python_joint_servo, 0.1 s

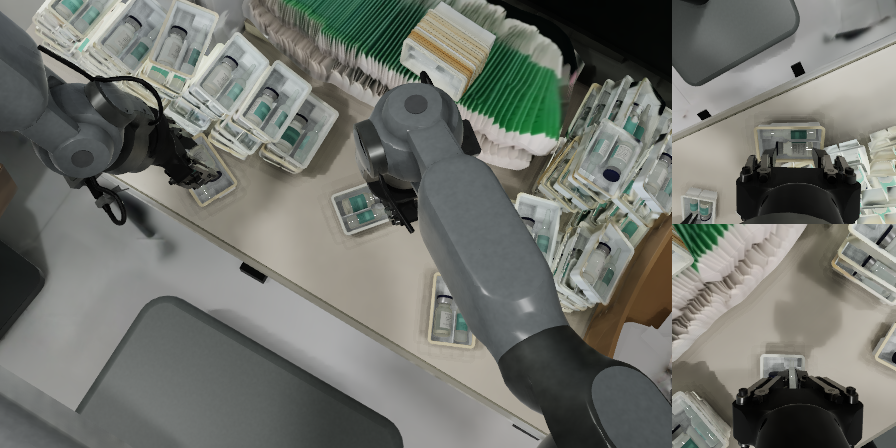R joints -5 59 -51 79 152 1 71, 487 -84 21, 6 7 -100, -62 -78 -9, 11. L joints -34 -57 123 -106 62 3 27, 418 168 26, 33 -16 -93, 43 90 0, 52. Camera 144 -200 1095, 26 15 -96, 50 -87 0
right.servo_j([-0.079, 1.037, -0.898, 1.380, 2.659, 0.023, 1.245])
right.gripper.move(0.011)
left.servo_j([-0.587, -0.988, 2.147, -1.850, 1.081, 0.048, 0.470])
left.gripper.move(0.052)

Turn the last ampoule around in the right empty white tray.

right.servo_j([-0.083, 1.037, -0.896, 1.378, 2.658, 0.021, 1.242])
right.gripper.move(0.000)
left.servo_j([-0.581, -0.992, 2.143, -1.843, 1.078, 0.048, 0.469])
left.gripper.move(0.041)
